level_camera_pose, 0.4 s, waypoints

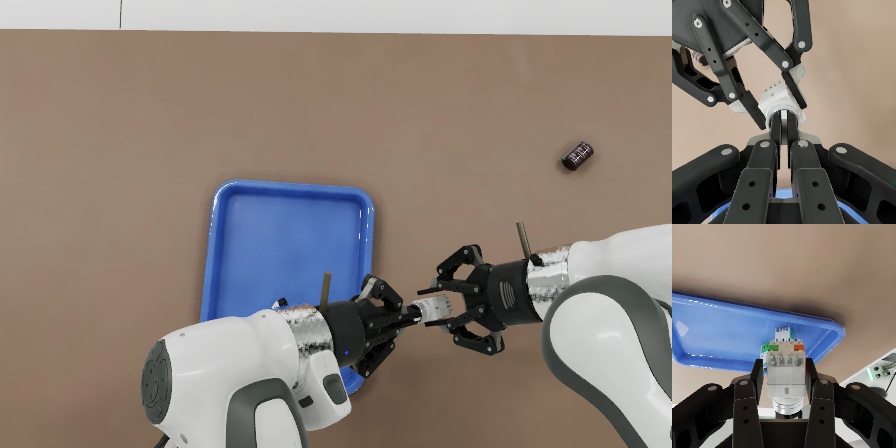R 140 733 1, -63 76 -12, 20 1 -98, 40. L 104 705 -10, 74 65 16, -14 39 -91, 7. Camera 883, 1 99 16, 100 -1 0
R535683250437576488520501402040 L526676247574565516486539409007

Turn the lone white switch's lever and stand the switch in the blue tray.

R535684250437576487521501402064 L526676248574565515485538409000
